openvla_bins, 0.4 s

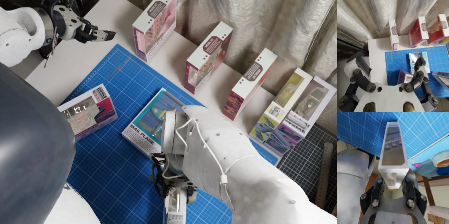R 20 186 906, -8 58 81, 100 8 4, 41. L -168 -217 894, 56 -32 76, 71 67 -23, 120. Camera 1092, 0 -33 -94

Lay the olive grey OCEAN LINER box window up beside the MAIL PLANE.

147 108 133 117 70 60 72 128 128 128 128 128 128 255
